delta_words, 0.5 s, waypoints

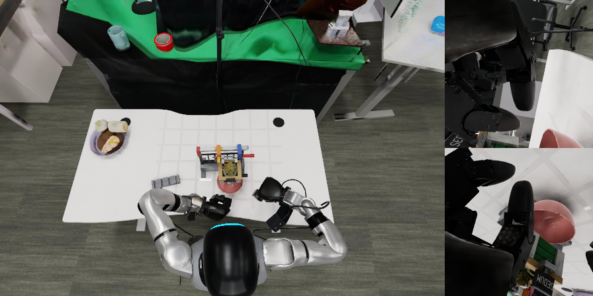R 151 949 214, -2 100 -1, -94 -2 34, 8, tips -8 79 125, 2 97 123, -44 50 62. L -8 966 220, 42 51 75, -63 -43 65, 10, tips -14 -79 123, -11 -98 123, -52 -47 58. Camera 1077, -2 91 42, 100 2 0

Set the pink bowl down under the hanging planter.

done
